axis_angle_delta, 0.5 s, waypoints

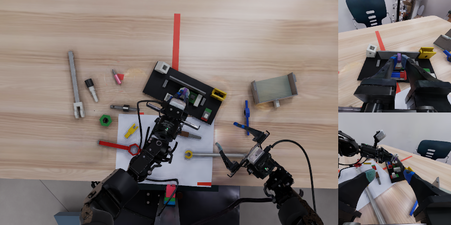R 244 -143 110, 64 77 -3, 77 -64 0, 69. L 361 -19 68, 86 -36 -35, -39 -92 0, 9. Camera 222 20 1209, 7 0 -100, 4 -100 0

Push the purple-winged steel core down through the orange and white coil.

right position: 0.0 0.0 0.0; rotation: 0.26 -0.36 -0.90 0.1; gripper: 7.0
left position: 0.0 0.3 -0.3; rotation: 0.26 0.58 0.77 0.4; gripper: 0.0
